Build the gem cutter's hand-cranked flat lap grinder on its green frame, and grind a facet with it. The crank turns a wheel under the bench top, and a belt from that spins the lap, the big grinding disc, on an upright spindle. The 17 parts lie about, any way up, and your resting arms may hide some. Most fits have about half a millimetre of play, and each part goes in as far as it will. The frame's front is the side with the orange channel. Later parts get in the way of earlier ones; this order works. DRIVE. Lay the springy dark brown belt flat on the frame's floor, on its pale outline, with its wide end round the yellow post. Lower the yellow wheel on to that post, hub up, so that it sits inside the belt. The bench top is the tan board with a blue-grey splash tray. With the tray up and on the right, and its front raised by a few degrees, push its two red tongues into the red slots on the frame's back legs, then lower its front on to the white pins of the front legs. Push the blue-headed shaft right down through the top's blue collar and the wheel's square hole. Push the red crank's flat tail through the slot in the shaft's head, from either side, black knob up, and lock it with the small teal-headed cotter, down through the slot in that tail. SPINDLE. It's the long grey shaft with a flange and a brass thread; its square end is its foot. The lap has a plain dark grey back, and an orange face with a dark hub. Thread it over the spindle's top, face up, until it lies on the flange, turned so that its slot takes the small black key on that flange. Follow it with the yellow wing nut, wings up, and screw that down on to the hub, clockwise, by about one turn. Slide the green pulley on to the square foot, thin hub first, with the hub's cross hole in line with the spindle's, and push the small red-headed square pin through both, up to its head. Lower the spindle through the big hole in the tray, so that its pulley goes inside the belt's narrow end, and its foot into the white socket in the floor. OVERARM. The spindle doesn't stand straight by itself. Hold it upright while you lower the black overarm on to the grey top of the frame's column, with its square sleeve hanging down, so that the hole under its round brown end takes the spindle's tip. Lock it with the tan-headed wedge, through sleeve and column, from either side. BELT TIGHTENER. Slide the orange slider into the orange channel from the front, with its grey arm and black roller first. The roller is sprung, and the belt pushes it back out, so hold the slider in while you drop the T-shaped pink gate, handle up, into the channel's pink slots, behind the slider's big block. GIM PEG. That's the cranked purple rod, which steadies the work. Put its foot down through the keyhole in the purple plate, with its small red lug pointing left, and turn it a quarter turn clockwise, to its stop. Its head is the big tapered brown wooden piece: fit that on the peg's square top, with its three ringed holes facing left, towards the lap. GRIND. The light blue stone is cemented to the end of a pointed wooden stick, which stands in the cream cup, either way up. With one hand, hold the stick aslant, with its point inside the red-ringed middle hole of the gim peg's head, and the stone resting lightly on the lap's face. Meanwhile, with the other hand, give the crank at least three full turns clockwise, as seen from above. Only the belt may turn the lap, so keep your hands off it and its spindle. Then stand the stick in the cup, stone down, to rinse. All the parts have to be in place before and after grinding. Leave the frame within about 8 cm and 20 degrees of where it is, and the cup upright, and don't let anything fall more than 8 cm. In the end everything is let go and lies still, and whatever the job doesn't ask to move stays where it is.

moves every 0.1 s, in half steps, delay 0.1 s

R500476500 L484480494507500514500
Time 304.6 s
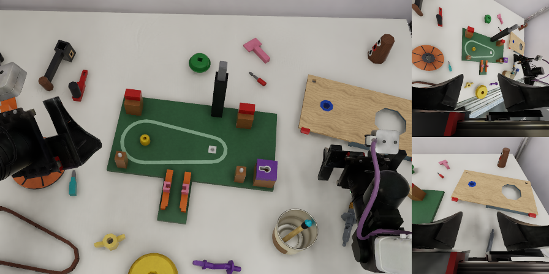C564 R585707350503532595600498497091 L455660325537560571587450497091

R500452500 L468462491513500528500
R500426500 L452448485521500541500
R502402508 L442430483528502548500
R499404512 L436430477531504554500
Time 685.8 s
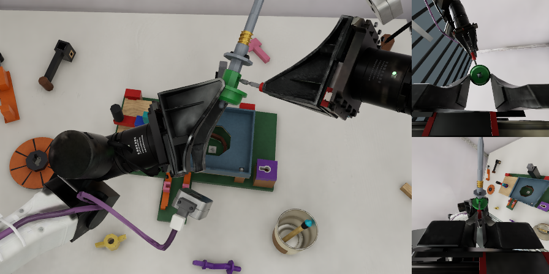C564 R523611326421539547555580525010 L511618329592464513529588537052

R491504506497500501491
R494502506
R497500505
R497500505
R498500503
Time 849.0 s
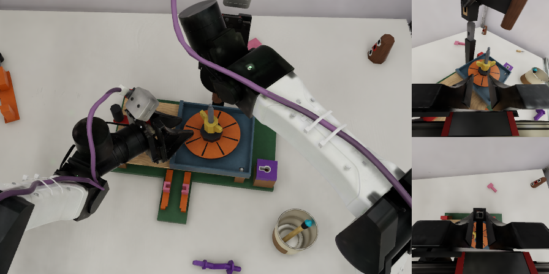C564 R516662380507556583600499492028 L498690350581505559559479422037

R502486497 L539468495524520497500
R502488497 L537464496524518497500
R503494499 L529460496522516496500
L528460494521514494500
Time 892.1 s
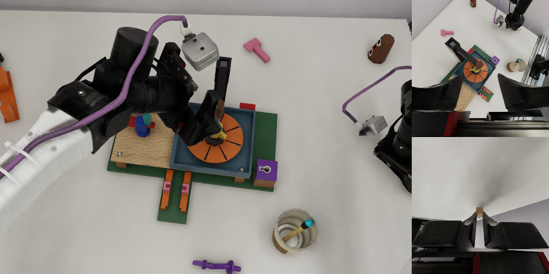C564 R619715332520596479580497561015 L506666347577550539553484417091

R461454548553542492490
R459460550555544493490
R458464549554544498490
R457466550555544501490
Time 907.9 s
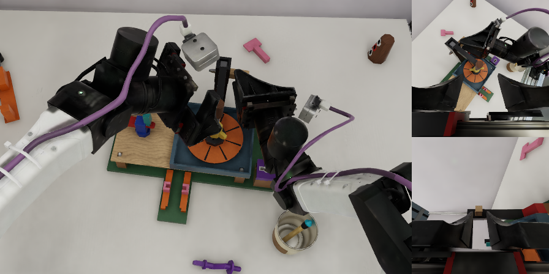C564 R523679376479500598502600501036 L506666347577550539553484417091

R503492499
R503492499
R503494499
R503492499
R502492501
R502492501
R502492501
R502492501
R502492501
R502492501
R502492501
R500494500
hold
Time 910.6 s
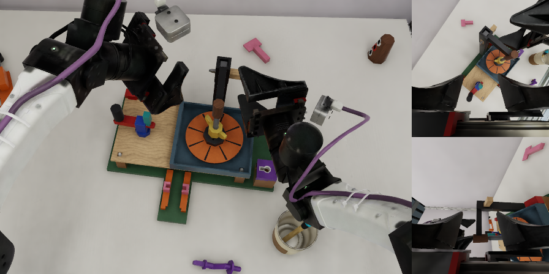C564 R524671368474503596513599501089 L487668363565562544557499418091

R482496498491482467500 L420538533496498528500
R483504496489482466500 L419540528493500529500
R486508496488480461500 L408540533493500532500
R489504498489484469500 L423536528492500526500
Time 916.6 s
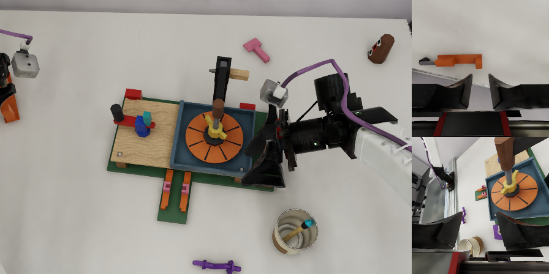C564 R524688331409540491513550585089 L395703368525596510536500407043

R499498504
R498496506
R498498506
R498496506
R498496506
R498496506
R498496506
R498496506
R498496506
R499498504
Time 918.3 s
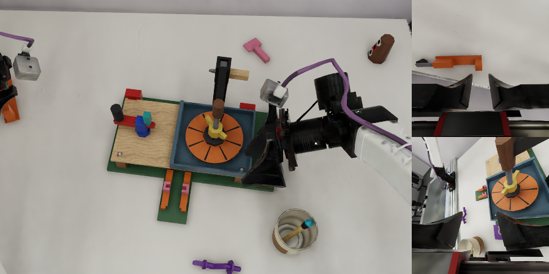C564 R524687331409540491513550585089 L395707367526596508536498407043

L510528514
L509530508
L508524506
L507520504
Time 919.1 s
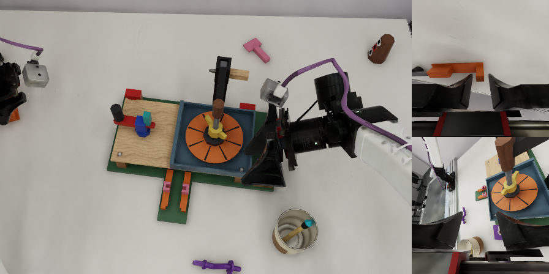C564 R524687332409540491513550586089 L397712369525596510535501406043

L507518500
L506514499
L505512496
L506510494
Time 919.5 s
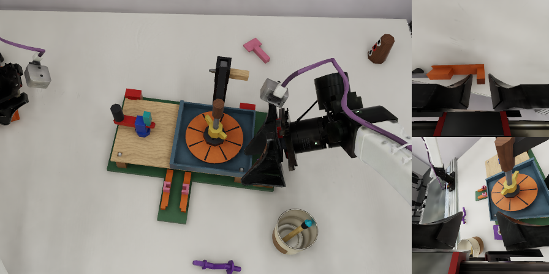C564 R524687332409540491513550586089 L397714370525596511535501406043

L506510494
L506510494
L505506496
L502504497
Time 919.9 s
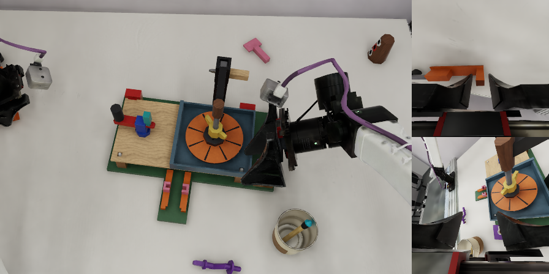C564 R524687332409540491513550586089 L398715369525596510536500407043

hold
L497496501
L497494501
L497494501
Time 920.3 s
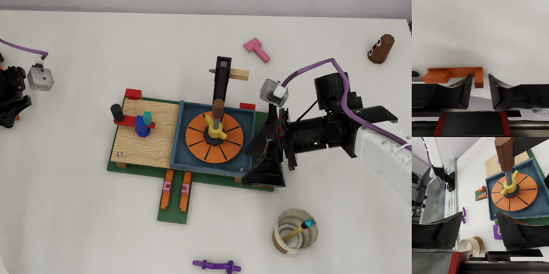C564 R524687332409540491513550586089 L398716369525596510536500407043

L497494501
L497494501
L497494501
L497494501
L497496501
L497496501
L497496501
L497496501
L499496502
L499496502
L499496502
L499496502
L499496502
L499496502502500501460
L499496502502500501460
L499496502502500501470
L500498500500500500484
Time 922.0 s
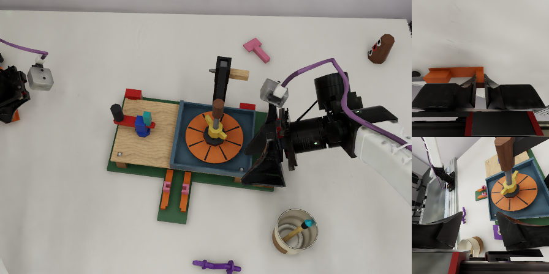C564 R524687332409540491513550586089 L398715369525596510536500407018

L500498500500500500484
L500498500500500500484
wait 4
L509468501
L519438501
L553410497502504501490
L588396491502508501490
L618400478497510501490
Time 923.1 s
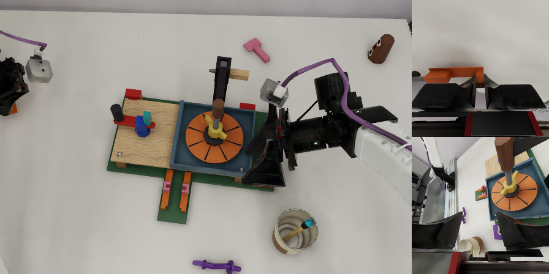C564 R524687332409540491513550586089 L402705370524596512535503406018

L630410471496510499490
L614432466494506501490
L593452461493502500490
L578462463493500500490
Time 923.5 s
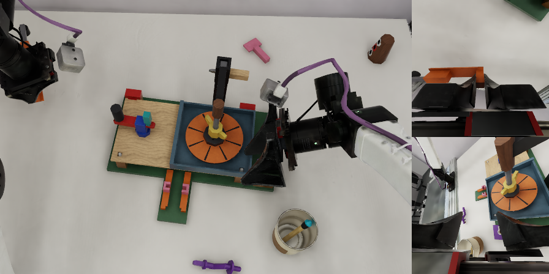C564 R524687332409540491513550586089 L422690368524596512527505404018

L549482470493498500490
L548488467492498502490
L555488465492500502490
L571484458492502502490
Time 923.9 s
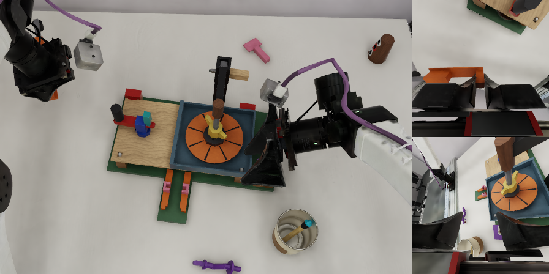C564 R524687332409540491513550586089 L429684365524596513527506404018

L560490463493502500490
L558488460493502500490
L555490457492502502490
L564490451492502502490
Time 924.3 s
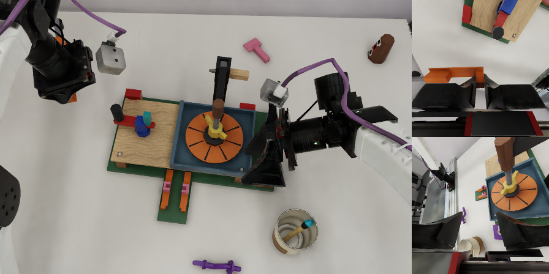C564 R524687332409540491513550586089 L439679361525596513523507403018

L550498461492502502490
L555496453492502502490
L554496452494502501490
L559494443493502503490
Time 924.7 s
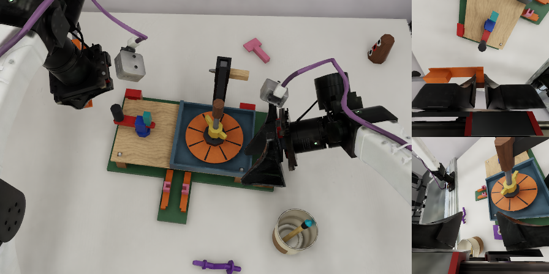C564 R524687332409540491513550586089 L449675355525596513520508402018

L546498456493502503490
L551496457494502501490
L548502450494502501490
L554502440493502503490
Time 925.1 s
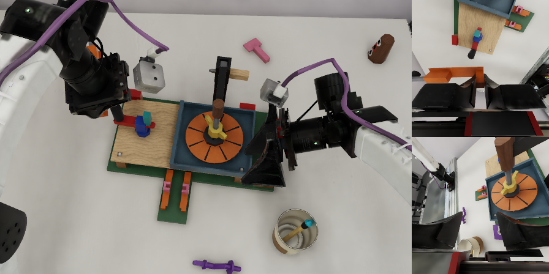C564 R524687332409540491513550586089 L458671347526596512517508402018

L544504452493502503490
L547500452497502501490
L543506447494502501490
L548510436493502503490
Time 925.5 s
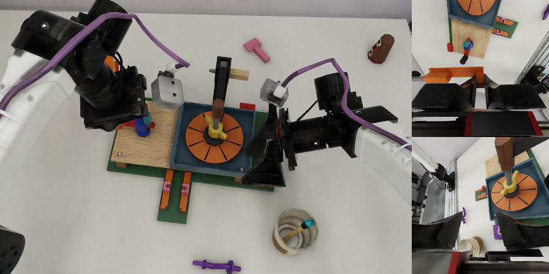C564 R524687332409540491513550586089 L465668339527596511514508401018

L540508455
L543510450497502501490
L540514447496502502490
L543518435496502502490
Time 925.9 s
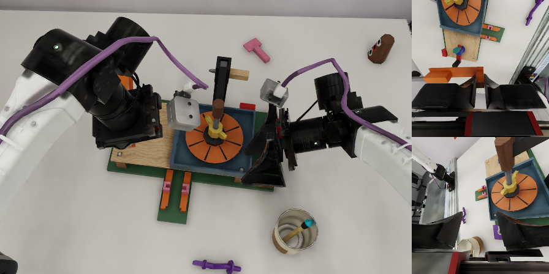C564 R524687332409540491513550586089 L471665330528596510511508401018

L540514455
L539516452498502499490
L537520452498502499490
L541526438497502501490
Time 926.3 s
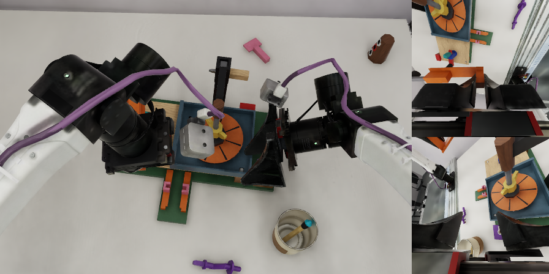C564 R524687332409540491513550586089 L476664320528595509507507401018

L538524453
L537526452498502499490
L533532450498502499490
L535540437497504501490
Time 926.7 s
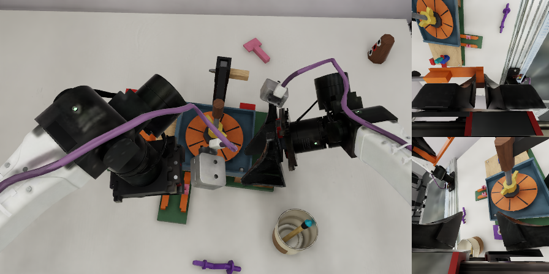C564 R524687332409540491513550586089 L480665308529595507504506400018

L532532452
L531536453498502499490
L528546454498502499490
L528560440497504501490
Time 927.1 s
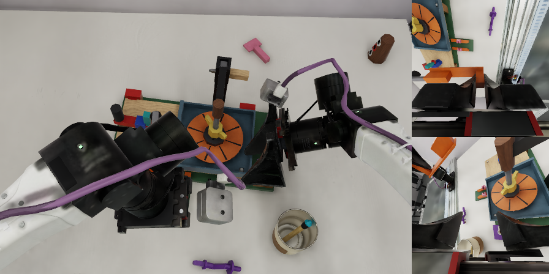C564 R524687332409540491513550586089 L483667298530595505499505400018

L529550452
L528554458500502500490
L526562462500500500490
L523580451498502503490
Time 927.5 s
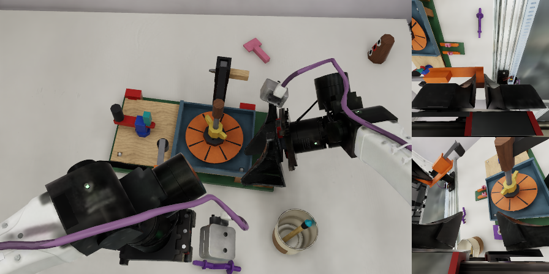C564 R524687332409540491513550586089 L484672289530595502495504400018

L523564462
L522570474500502500490
L522578481500500500490
L516598472499504502490
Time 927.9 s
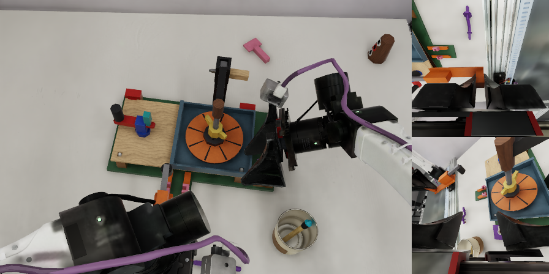C564 R524687332409540491513550586089 L484680281529596499492502400018

L519578479
L521582494
L523582508501500498490
L519594511
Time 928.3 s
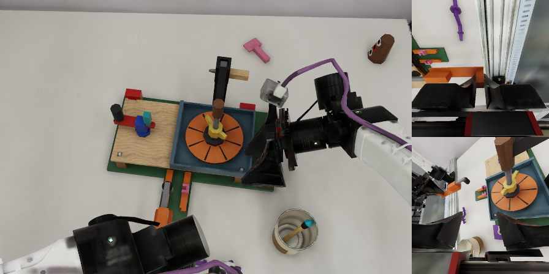C564 R524687332409540491513550586089 L484692277528596498489501401018

L518588509501500503490
L521578516
L520568521
L516564523
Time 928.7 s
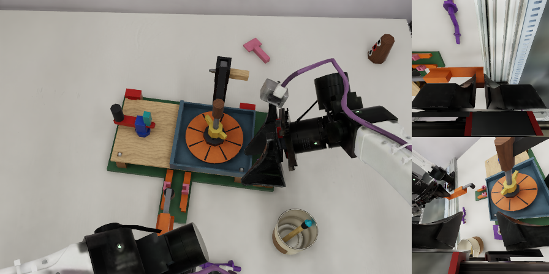C564 R524687332409540491513550586089 L485700278528596498490501401018

L512558522
L509556518499504504490
L506554516498506506490
L504552515498506506490
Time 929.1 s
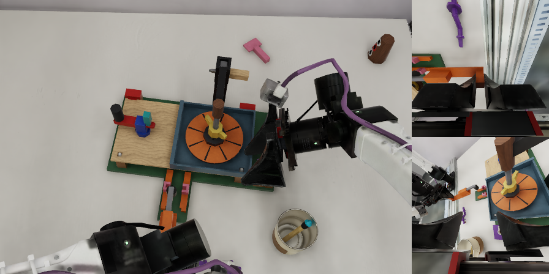C564 R524687332409540491513550586089 L486703280529596499491502400018

L503552514498504506490
L502550511497504505490
L503546507497504505490
L501542506496506507490
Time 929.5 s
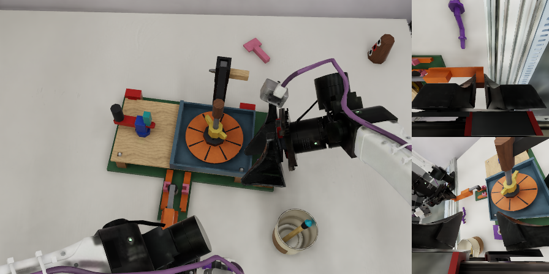C564 R524687332409540491513550586089 L486705282529596500491502400018

L502538501496506507490
L500538500496506507490
L498536499496504507490
L500536500496504507490
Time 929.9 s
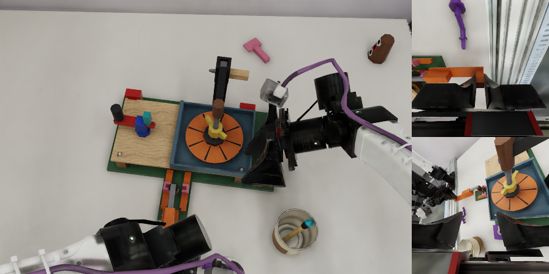C564 R524687332409540491513550586089 L486706282529596500490503400018

L498532499496504507490
L498520499
L501506498
hold
